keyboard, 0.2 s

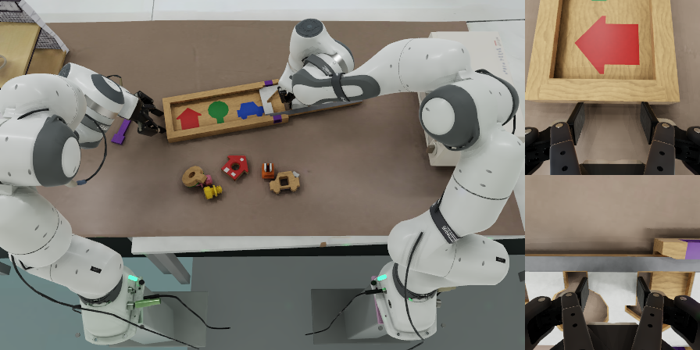R 112 1180 793, 1 100 1, -98 1 -21, 56. L -322 1176 720, 52 85 11, 21 0 -98, 60. Camera 1200, 0 91 42, 100 0 0

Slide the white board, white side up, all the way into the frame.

R> a6 s2 e1 j1 x40 L> x1
